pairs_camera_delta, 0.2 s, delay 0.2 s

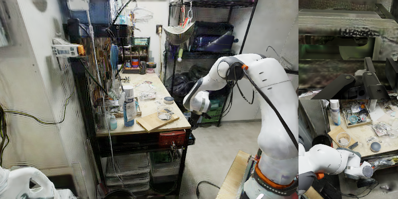R 332 248 1179, -18 90 40, 16 43 -89, 21. Camera 560, 1 -90 -44

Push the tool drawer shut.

position x=+7 y=-10 z=-2 rotation rx=+1.0 ry=+0.8 rz=+0.1
